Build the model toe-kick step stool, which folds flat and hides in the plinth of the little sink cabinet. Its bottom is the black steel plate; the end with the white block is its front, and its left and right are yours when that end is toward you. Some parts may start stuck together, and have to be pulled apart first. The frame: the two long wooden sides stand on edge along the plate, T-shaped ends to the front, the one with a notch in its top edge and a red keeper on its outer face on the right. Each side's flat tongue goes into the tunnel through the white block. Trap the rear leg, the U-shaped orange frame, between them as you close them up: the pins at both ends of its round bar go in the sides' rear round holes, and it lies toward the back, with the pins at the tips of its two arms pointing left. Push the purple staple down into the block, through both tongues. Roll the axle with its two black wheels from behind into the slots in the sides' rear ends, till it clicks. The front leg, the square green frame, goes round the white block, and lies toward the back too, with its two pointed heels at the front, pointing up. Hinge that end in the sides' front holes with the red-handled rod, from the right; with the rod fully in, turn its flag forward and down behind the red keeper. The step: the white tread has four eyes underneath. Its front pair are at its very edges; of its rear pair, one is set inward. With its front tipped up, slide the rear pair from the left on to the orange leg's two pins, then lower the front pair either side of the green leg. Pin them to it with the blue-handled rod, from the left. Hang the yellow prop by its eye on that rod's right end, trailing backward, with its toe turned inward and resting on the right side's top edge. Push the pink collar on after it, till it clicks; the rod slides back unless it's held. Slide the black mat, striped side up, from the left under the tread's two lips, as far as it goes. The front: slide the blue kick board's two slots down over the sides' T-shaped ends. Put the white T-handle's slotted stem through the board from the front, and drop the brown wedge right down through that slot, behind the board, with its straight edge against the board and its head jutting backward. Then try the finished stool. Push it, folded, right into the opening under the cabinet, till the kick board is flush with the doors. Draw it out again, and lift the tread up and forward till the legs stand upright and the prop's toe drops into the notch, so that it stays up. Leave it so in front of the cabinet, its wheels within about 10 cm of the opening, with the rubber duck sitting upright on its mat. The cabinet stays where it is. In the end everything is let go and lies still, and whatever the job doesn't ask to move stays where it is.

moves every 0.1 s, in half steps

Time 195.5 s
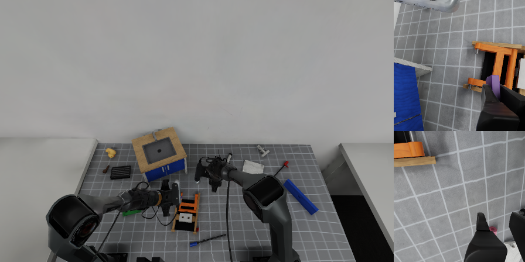C551 R524730358509597523518475595034 L482723332549582528504530405010

L558510451465524472492
L547510446463522476492
L534502462475516483492
L524498465477512485492
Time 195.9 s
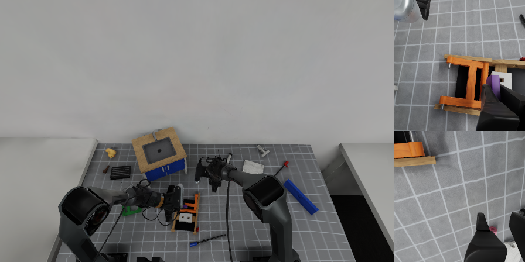C551 R524730358509597523518475595034 L487726324559580507495512401010

L520496467477512487492
L518498467477512489492
L517496475482510491492
L515498483488506493492
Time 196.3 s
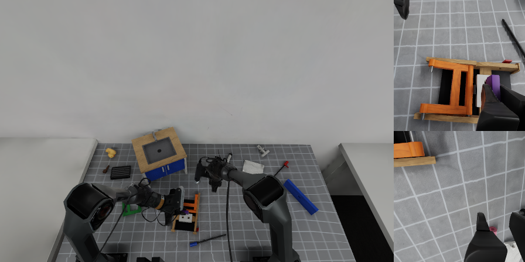C551 R524730358509597523518475595034 L488728318561579495490501400010

L514500491492504492492
L512502493494502492492
L512502495494502492492
L512502497496502492492
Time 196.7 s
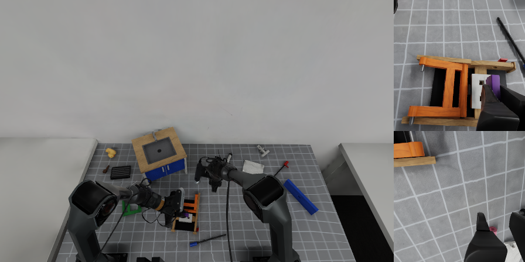C551 R524730358509597523518475595034 L488730316562578490489496401010

L512504497496502492492
L512498499498502492492
L512492501498500494492
L512488503500500494492
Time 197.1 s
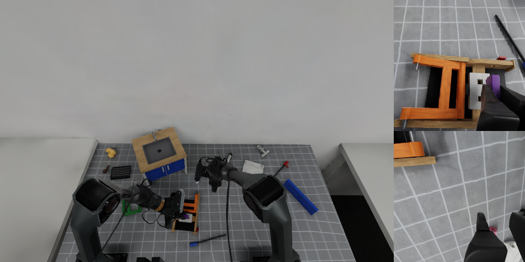C551 R524730358509597523518475595034 L488732315562578488487494401010

L512486505500498494492
L512488505500500494492
L512488505500500494492
L510488503
L508492502
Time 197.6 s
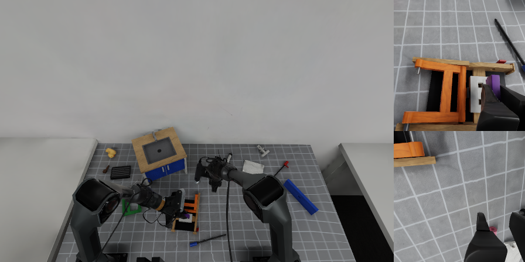C551 R524730358509597523518475595034 L489731316563576487487495401010

L504496502
L502496502
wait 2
L500504502504498498492
L500510504506496496492
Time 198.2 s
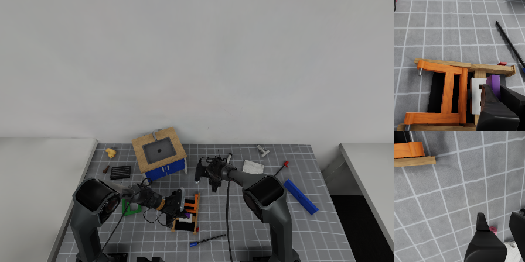C551 R524730358509597523518475595034 L490731317565575489488495401010

L498516504508496496492
L494522498506496496492
L492520496
L492514494
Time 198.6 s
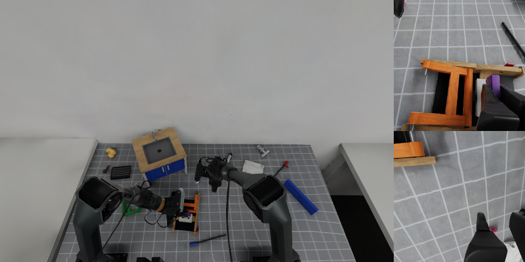C551 R524730358509597523518475595034 L490732318567574494491500400010

L494510492
L494508490
L493508488
L493510488
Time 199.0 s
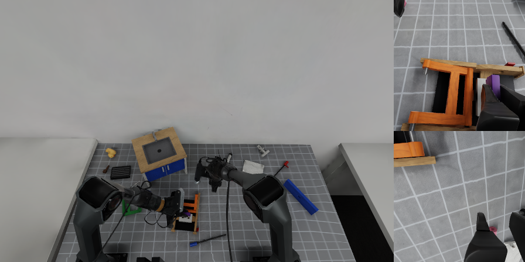C551 R524730358509597523518475595034 L490733318567574494491500400010

L496508492
L498504496
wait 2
L496502498500500502492
L494504496500500504492
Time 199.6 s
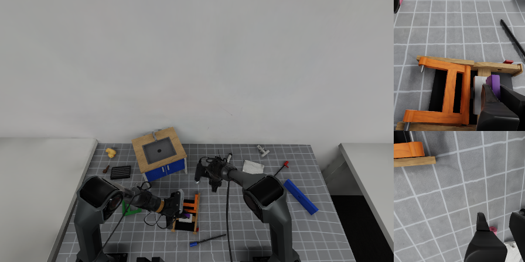C551 R524730358509597523518475595034 L490733317567574493491499400010

L496504498
hold
L496502502
L496502502
L496502502
hold
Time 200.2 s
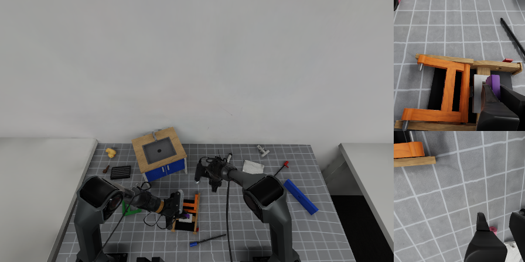C551 R524730358509597523518475595034 L489734317566575493491499400010

L498506502
L500510500
L500514500
L500518502
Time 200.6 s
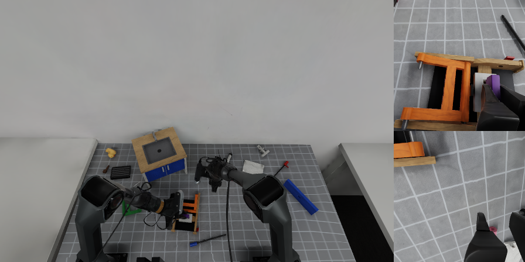C551 R524730358509597523518475595034 L489735317565575493490499400010

L500518502
L502518500
L502520500
L502520500
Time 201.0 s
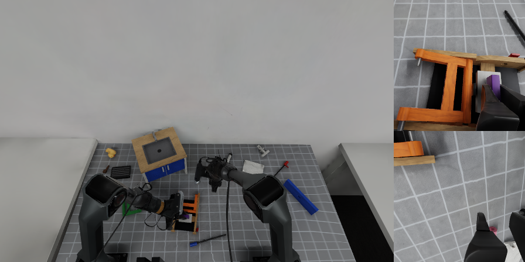C551 R524730358509597523518475595034 L489738317565575493491499400010

L502514500
L500510500
L500510498
L500510498
L500506498
L500502498
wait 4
R502500506500494496500 L506502498498492502492
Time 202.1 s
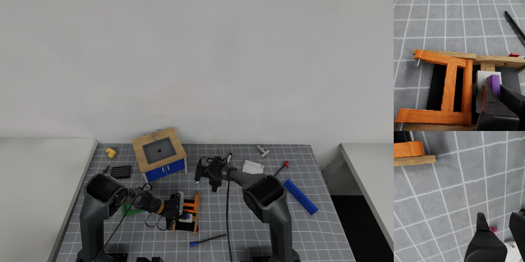C551 R524730358509597523518475595034 L489738317566575494491500400010

R505500512502486494500 L512502497498486502492
R509498524503472490500 L516502497500482502492
R516498533503462486500 L516502495500480502492
R518496539503456484500 L516502495502480502492
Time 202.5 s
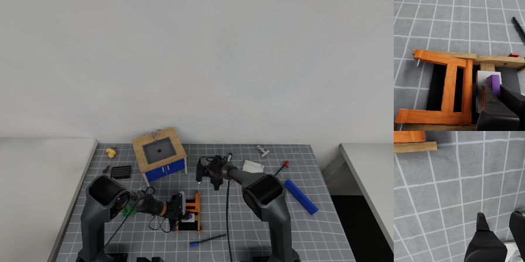C551 R526730361511596525504475597034 L492738317566575500501499400010

R518496541505454484500 L516502495500480502492
R518496541505454482500 L516504495500480502492
R516496543505454482500 L516504493500480502492
R516496545505452482500 L508504494500486502492
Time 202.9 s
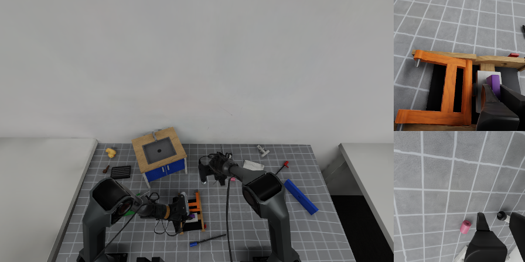C551 R529730367514595528479475594034 L495738317566575508513499401010

R516496545505452482500 L502504494500494502492
R516494543505452482500 L498504494
R516494543505454482500 L496504492
R516494543505454480500 L496504494
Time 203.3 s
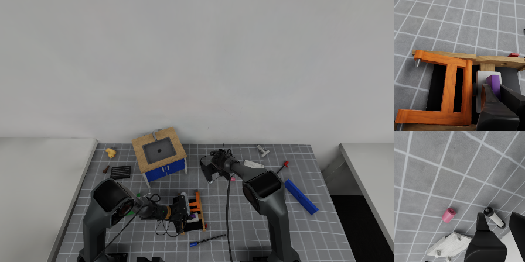C551 R533730373516593533454477586034 L496738317566575509515499401010

R518494545505454480500 L496504492
R518494543503454480500 L498504494
R518494543503454478500 L498502496
R520494543503454478500
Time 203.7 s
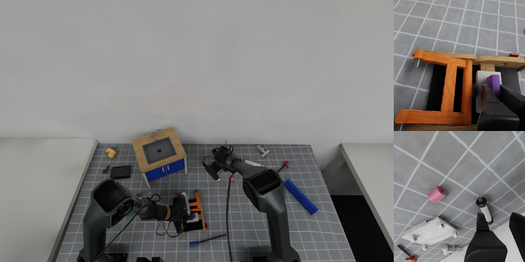C551 R536730379518591537433484572034 L496738317566575509515499401010

R520494541503454478500
R511494529503468484500
R511494527503472486500
R509494528503472486500
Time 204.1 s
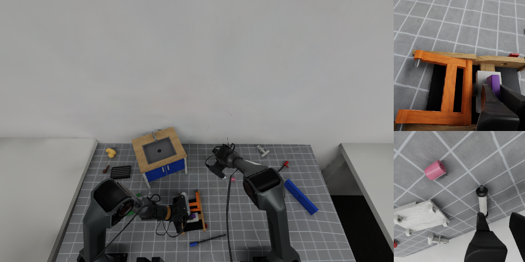C551 R539729383519590540420490560034 L496738317566575509515499401010

R511494527503472486500
R507496522503478490500
R505496520502482492500
R505494520501482490500
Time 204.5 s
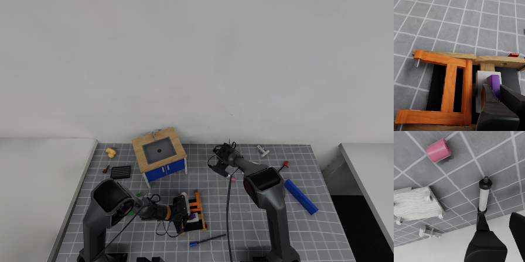C551 R541729386520588542414495551034 L496738317566575509515499401010

R507494522501480490500
R509494520501480488500
R509496518501480490500
R505496512502486492500
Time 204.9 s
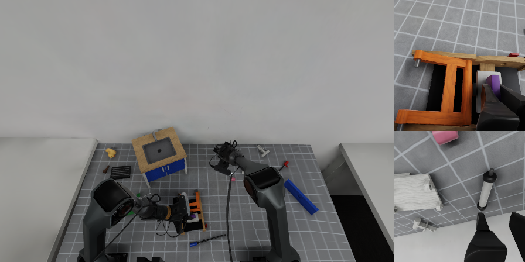C551 R543729388520588544410499543034 L496738317566575509515500401010

R502496510502490496500
R498496508504494498500
R498498506504494498500
R498498506
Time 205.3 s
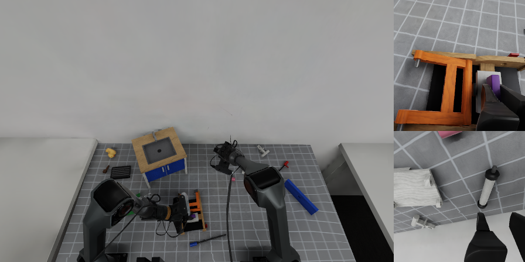C551 R543728389521587545409500541034 L496738317566575509515500401010

R496498504
hold
hold
hold
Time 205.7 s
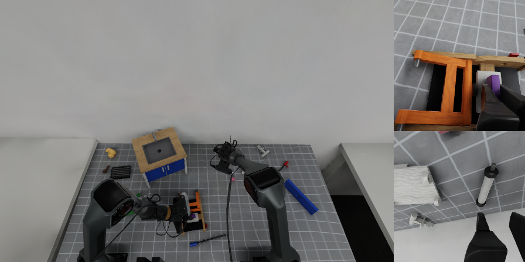C551 R543728390520587546408500540034 L496738317566575509515500401010

hold
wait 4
R502522502498500502500
R504540504
R502540504
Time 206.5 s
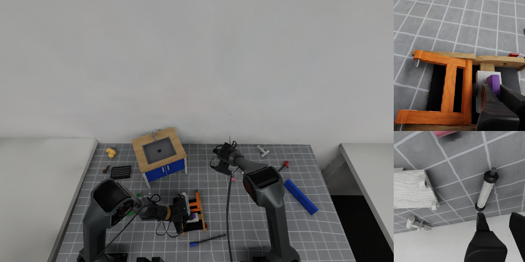C551 R542732390519587546408500539034 L496738317566575509515500401010

R508540508
R511534511
R511528513
R509522516
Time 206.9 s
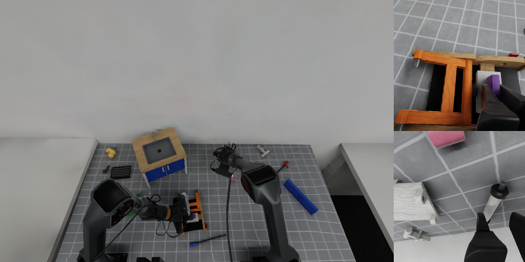C551 R543738390520588544408501539034 L496738317566575509515500401010

R507514518
R507512520
R507512518
R507512518
